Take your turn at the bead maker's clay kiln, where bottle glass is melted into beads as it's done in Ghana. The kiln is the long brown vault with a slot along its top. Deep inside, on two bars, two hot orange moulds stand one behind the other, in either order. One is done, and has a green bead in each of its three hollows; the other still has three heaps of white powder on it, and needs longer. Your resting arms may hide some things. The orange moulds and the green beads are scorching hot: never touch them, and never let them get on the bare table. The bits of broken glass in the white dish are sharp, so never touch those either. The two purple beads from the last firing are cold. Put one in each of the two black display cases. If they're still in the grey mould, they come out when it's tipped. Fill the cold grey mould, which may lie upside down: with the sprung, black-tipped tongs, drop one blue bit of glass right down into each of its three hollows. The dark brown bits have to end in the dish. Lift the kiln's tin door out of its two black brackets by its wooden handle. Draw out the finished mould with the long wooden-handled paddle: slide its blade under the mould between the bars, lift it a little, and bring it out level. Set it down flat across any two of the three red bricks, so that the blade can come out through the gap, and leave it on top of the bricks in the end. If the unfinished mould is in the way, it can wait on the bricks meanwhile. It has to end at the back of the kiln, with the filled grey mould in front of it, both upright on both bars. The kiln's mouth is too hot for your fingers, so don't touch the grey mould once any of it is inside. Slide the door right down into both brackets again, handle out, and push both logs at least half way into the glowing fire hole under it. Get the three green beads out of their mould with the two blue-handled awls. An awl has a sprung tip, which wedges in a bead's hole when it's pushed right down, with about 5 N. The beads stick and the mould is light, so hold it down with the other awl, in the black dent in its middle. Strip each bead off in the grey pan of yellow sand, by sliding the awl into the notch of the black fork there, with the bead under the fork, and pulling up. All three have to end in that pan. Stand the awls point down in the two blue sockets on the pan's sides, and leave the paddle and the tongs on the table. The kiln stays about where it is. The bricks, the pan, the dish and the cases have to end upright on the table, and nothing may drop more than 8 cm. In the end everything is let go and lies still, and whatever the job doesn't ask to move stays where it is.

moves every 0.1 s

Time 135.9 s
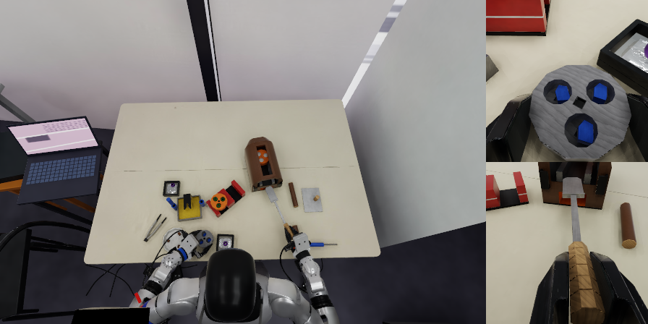C565 R538751299465530589593499537017e557721215 L458767293566545560567499426068e414724228

R503501498
R503501498
R503502498
R502501498
R502501499
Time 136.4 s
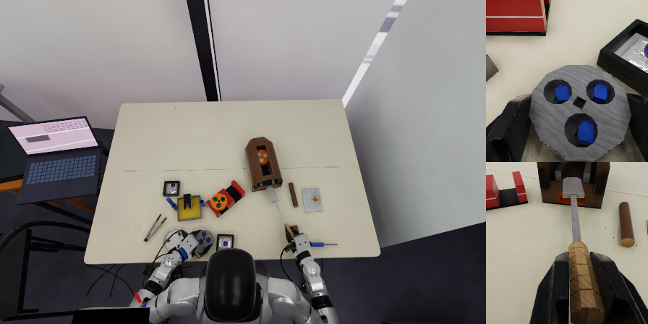C565 R538751299465530589593500537017e557721214 L458767293566545560567499426068e414723228

hold
hold
hold
hold
R492505492500497498490 L500487504
R483510484501495498490 L500474508500501500490
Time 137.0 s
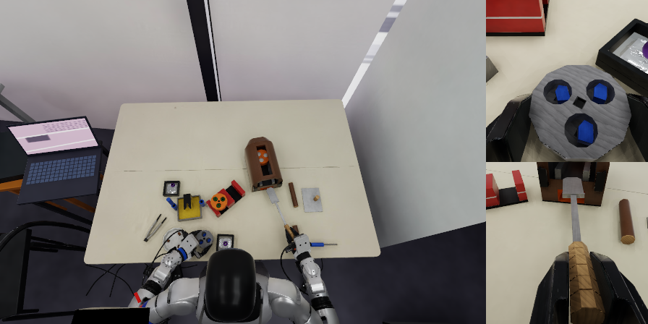C565 R537752297465531588593500537017e556720213 L458766293567546558566500425068e414723229

R476513479501493498490 L513470518
R473513479501493498490 L526475525500498498490
R473514479500493499490 L540487522499495499490
R473515478500493499490 L547497514497494499490
R475515478500494500490 L549503508496494500490
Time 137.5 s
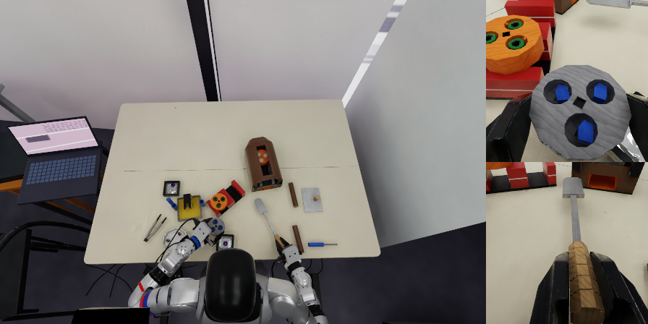C565 R527758288458531585590498544017e551721209 L472756304564543563570501428068e416729239

R476516478499495500490 L548505506496494501490
R479512482499496501490 L539507502496495501490
R483510485499496501490 L531507500497496502490
R489506491499497501490 L529506501498496502490
R493503495 L533503504499496501490
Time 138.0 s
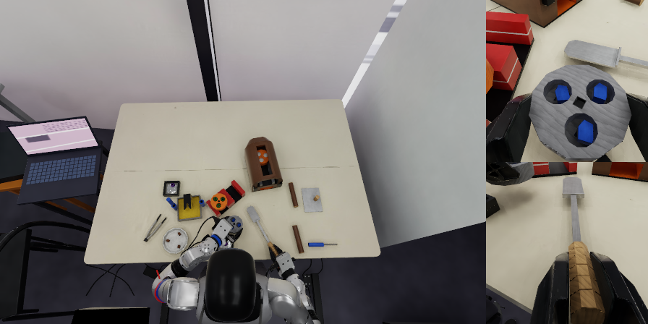C565 R522763283455532584588499547017e548722206 L490757306559545567575498434068e428741249

R495501497 L528503504499497501490
R495501497 L521504504500498502490
R495501497 L511502502
R495500497 L506500501
R496500498 L503498500
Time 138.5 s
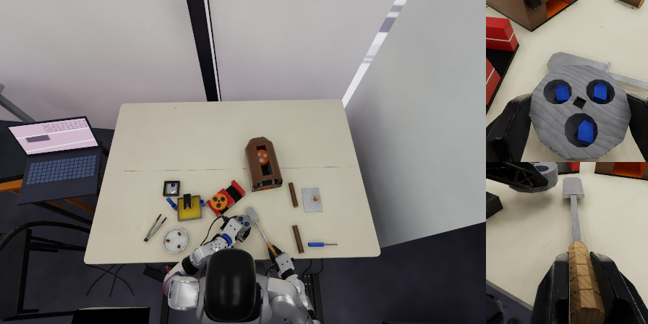C565 R521763282454532583588500548017e548722206 L496759307557547568577499436068e435744253

R498500499 L502497501
L502497501
L503497501
L502498500
hold
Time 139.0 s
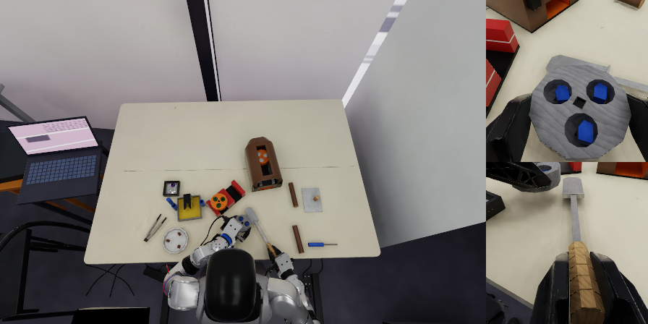C565 R521763282454532583587500549017e547722206 L496759307557547568577500436068e435744253

hold
hold
L508499510
L514499519
L512502518
L508506514
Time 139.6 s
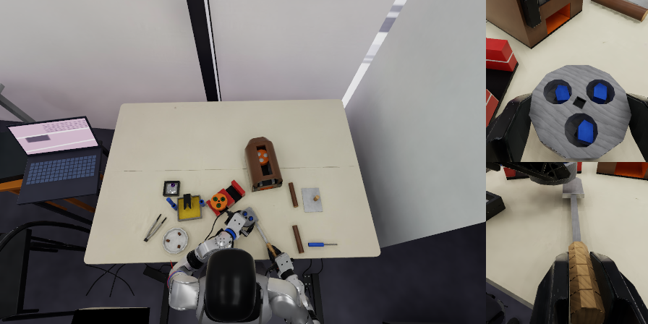C565 R521763282454532583587500549017e547722206 L500758312557545569577500436068e439744258

L507504513
L508503513
L506503511
L505502509
L504500506
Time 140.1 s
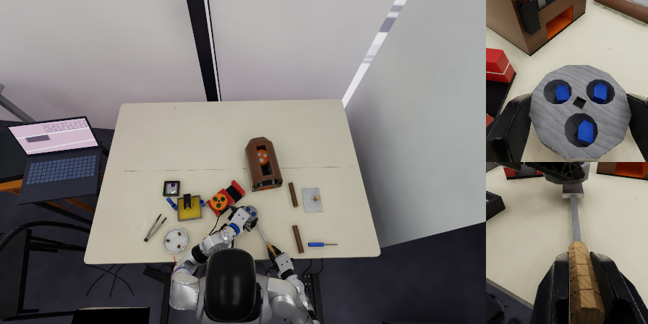C565 R521763282454532583587500549017e547722206 L503759317556547568577500436068e443744262

L503503504
L503505504
L503506504
L503506504
L502503503
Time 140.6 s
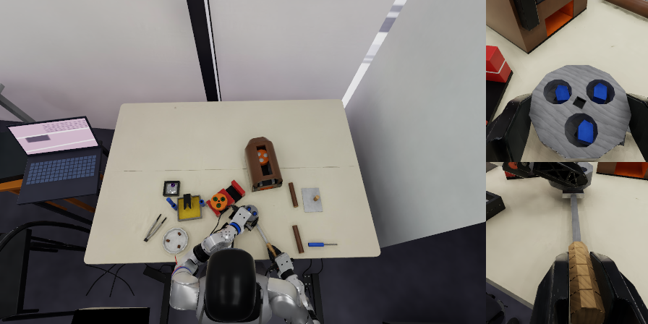C565 R521763282454532583587500549017e547722206 L504761318556547568577500436068e443744262

L502500502
L502498502
L501499501
L501499501500499499514
L501498501500499499513
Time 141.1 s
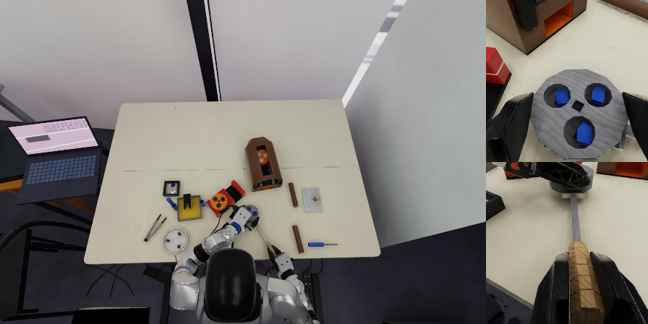C565 R521763282454532583587500549017e547722206 L505761318557547568577500436075e444744262

L500500501500500500509
hold
hold
hold
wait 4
L495486494
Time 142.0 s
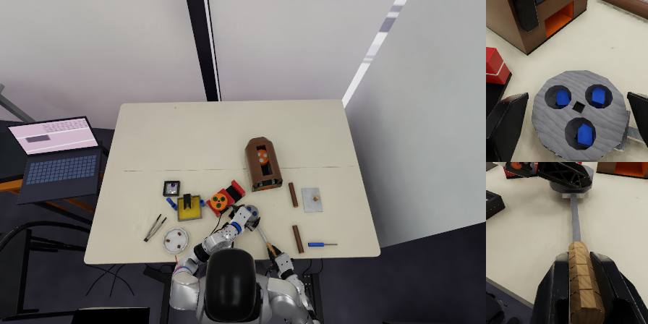C565 R521763282454532583587500549017e548722206 L504761318556547568577500436080e443744262

L491473489
L493475487
R507494505500503500490 L486484481
R514489509500505501490 L478490476497501501500
R519488511499506501490 L476489474497502501500
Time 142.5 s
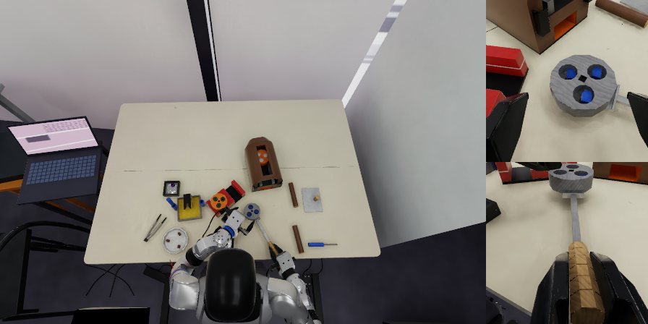C565 R523761284456532584588500547017e548721206 L497752312556547568578500437080e439744259

R521489510499507501490 L473493475498502501491
R522490509499508500490 L470497475498503500491
R523489509499508500490 L468500475498503500495
R517492507499506500490 L481496482
R512492509500505500490 L479495488500502498494
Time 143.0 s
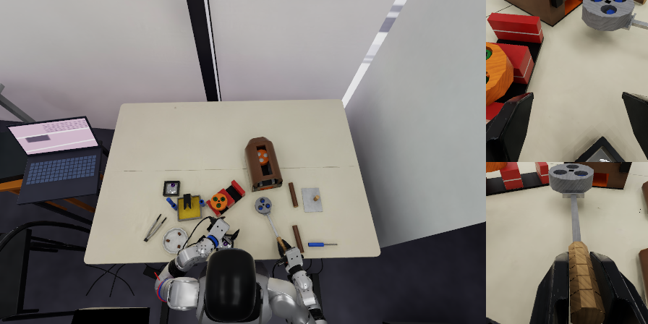C565 R531757287464532588593501538017e550719207 L484752304556550566576500435070e427740249

R509492511500504499490 L472497490500501498494
R509490513500504499490 L463499490e464466466
R507493509 L475494496503501498500e475472476
R506492510 L474493501504501497494
R505491512499502500490 L468495503503500497494
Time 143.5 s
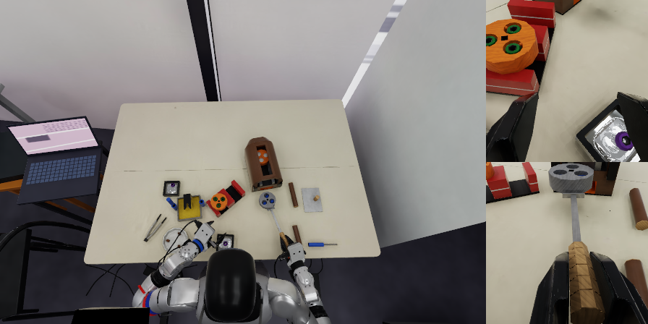C565 R533753292467532589594501534017e553719209 L470752300558549565575498434062e416729238

R505488515 L458498503
R505492511 L469495504503499499500
R504491511501502499490 L468496505503499500493
R504489513 L463497504503499500493
R502486516502500498490 L455499504
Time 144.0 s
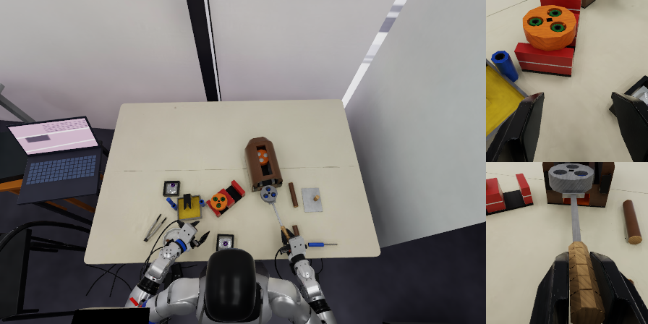C565 R534749297469532589594501533017e556719212 L455751301559546566576497435054e413722229

R503490512 L466498504502499500500e497487493
R503495506 L466497506502499500494
R504498502 L463498506502498499494
R503498502 L456497508501497498500
R503497502e505494503 L466498505
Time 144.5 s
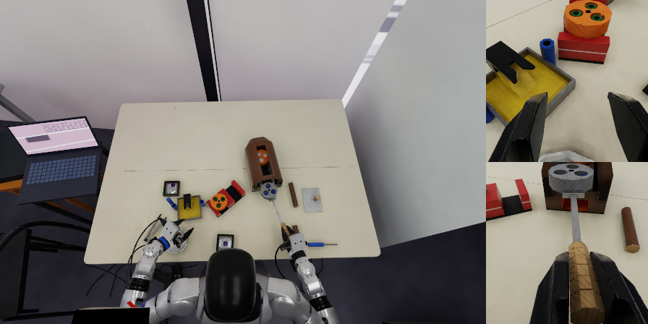C565 R534747299468532589594501533017e557719214 L442751304559544568576499435049e412719228

R502498502e505494504 L467496510500497499494
R502498502 L465494514501497499494
R502500501 L461493517501496499500
L468496512500497499500
L474496512500497499494
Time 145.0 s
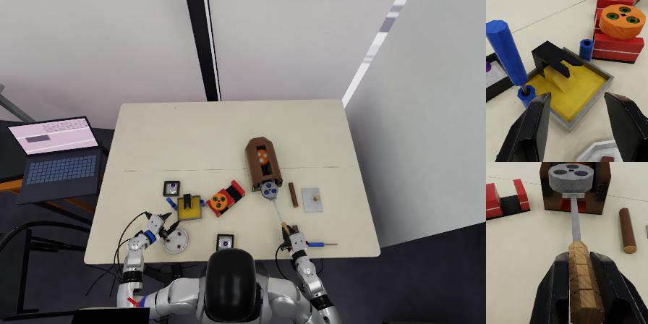C565 R535747299469532590594500533017e558718215 L428748311558541570577499436042e411719234

L479496512499497499494
L480496512499497499500
L483497509499497499500
L485498507499497499500
Re504494503 L487497506499497500500
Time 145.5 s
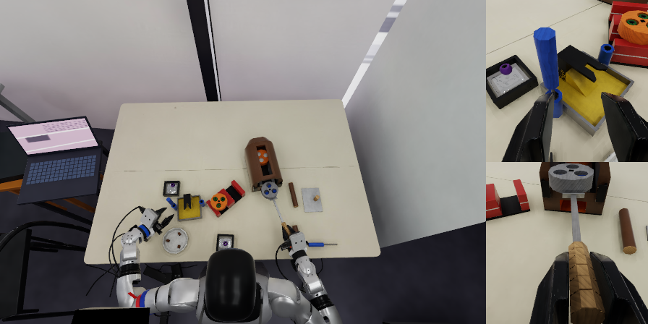C565 R535747299469532590594499533017e559718215 L423747316557540571578498438038e410720239

Re504494503 L488497506
L489497505
L489498504
L488498504
L490499503
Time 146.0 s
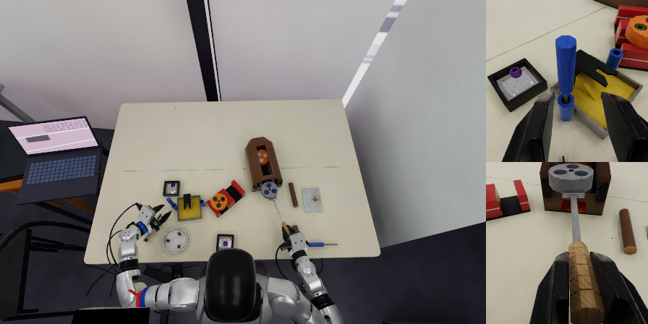C565 R535747299469531590594499533017e559717215 L420746318557540572579498438038e410719242

L492499501
L494499500
L494498500
L494498500
L495498500
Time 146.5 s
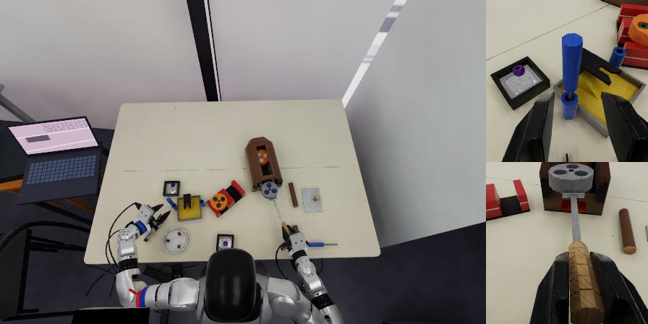C565 R535747299469531590594499533017e559717216 L419746319557541572579498439038e410719243

L496498500
L497499500
L498499500
hold
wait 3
R498500503500502500490
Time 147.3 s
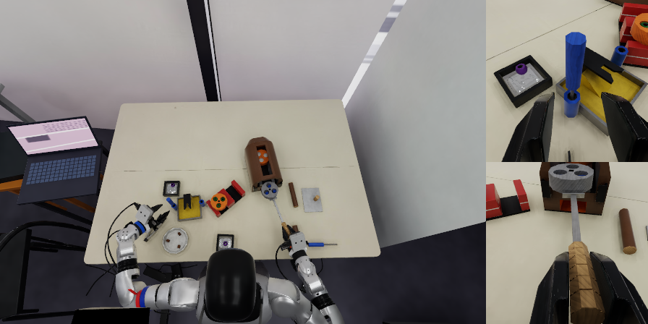C565 R535747299469531590595499532017e560717216 L419746318556541572579498439038e410719243

R497500505499504500490
R495501506499505500490
R496502503499503500490
R495502503
R495500504499502500490
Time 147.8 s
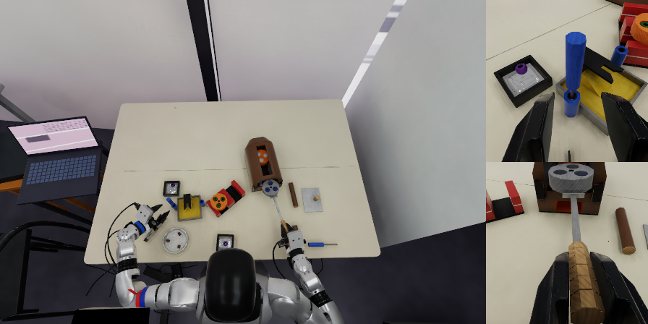C565 R534747301474532591596500528017e560719218 L419746318556541572579498439038e410719243

R493499506500503500490
R494500504
R494501504499502500490e504502510
R494501505e505502511
R493500506500502500490
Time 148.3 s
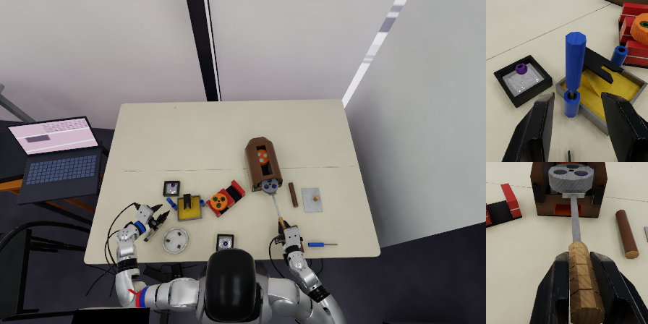C565 R532747304478533592597499524017e561721222 L419746318556541572579498439038e410719243

R494500506
R494501505500502500490
R494500506
R493500506500502501490
R493500506
